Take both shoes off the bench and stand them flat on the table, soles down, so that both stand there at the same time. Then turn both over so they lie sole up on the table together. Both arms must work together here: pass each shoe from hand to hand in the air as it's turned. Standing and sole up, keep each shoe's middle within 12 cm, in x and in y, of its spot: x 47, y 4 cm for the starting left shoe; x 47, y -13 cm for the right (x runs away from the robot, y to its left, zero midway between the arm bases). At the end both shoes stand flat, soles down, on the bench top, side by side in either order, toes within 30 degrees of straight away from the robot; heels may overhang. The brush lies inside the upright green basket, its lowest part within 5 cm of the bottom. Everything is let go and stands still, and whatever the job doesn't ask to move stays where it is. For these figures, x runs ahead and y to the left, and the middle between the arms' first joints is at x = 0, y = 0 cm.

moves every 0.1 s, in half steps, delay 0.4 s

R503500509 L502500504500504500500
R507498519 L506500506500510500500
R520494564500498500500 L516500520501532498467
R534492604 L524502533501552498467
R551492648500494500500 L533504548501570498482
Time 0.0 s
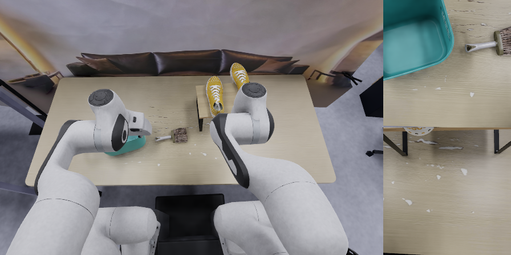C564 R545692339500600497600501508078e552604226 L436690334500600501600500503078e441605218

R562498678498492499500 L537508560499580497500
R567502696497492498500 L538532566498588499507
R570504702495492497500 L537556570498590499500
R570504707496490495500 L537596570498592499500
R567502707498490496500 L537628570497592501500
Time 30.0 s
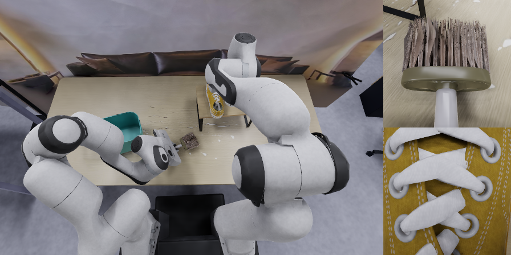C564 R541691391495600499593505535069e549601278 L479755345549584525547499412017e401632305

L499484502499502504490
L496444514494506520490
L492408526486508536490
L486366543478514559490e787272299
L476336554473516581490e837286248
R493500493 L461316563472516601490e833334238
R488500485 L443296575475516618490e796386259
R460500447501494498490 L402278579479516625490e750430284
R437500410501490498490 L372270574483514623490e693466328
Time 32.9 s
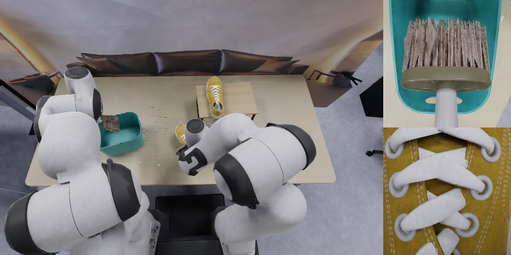C564 R504748339500600501584500555069e538603283 L392696355477597491532499405017e449599260

L491496499
R504502501 L494496498
R504502498 L497498498
R504502498
hold
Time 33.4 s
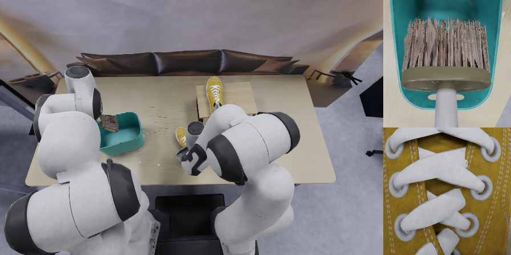C564 R503756340499600500584501554069e536609294 L391695355475596491530499405017e449599260

hold
hold
hold
hold
hold
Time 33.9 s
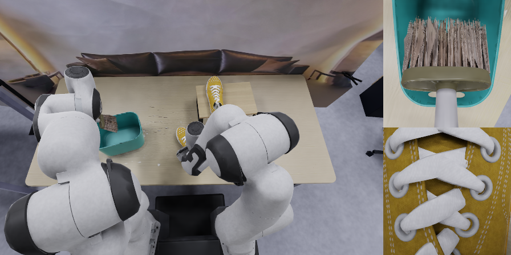C564 R503756340499600500584501554069e535609294 L390695355474596491531500405017e449599260

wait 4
R500504500 L507510500500504500490
R501508498 L512518501500506500490
R501516498 L512554501500506500490
R502524497 L510588499498506499490
R501524496 L509624501
R499522497 L505648503
R498516499 L504656505500500493490
R499510502 L504656508501500491490
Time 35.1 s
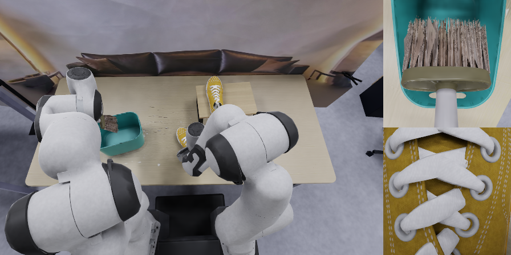C564 R504758340499600500584501554069e535609295 L391698355472596492529501404017e447599261

R499510502498500499514 L505638511501498491490
R499510502498500499510 L507620512501498491490
R499510502498500499510 L506590513500498493490
R499510502498500499505 L503566514502498494490
R499510502 L499540516
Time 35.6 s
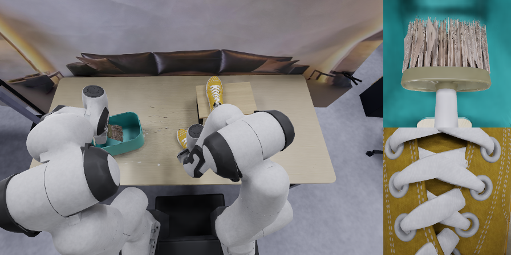C564 R504759339499600501584501554069e534610297 L391720354471595492528500404017e435600269

R498506503 L497524515
R498480503 L498514513
R499454502 L499510512
R500402500 L501508510
R504352498 L502510508
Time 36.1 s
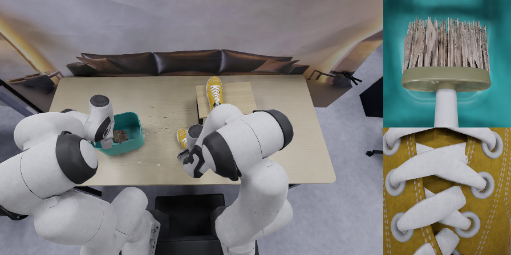C564 R504760339499600500584501554078e534610297 L392734354473596492529500404017e422604276

R511310495 L501510506
R518286490 L501508506
R527278489502498497500 L501506503
R533280490502502497500
R551288529501514498500
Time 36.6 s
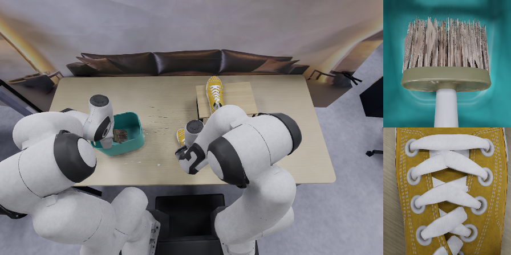C564 R501751341498600499585502552078e537607289 L391734355474596492529500404017e421604277

R565294565499526502500
R581322606498538503500
R589350633495548504500
R588406647493552503500
R583452653492552502500
